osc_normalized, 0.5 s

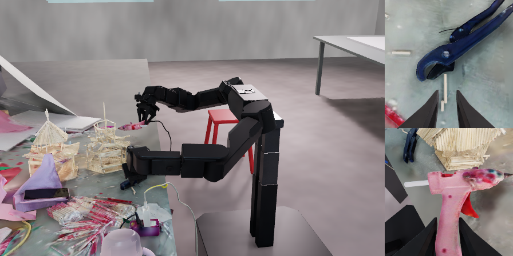R 575 -151 128, 33 61 -72, 77 -62 -17, 29. L 643 301 42, 12 -48 -87, -97 -22 -1, 23. Base. Camera 687 1889 840, -16 -93 -34, -99 17 0

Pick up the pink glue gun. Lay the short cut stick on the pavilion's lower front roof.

[0.000, 0.000, 0.000, 0.000, 0.000, 0.000, 1.00, 0.013, -0.002, -0.003, -0.005, -0.002, -0.005, 0.52, 0.000, 0.000, 0.000]
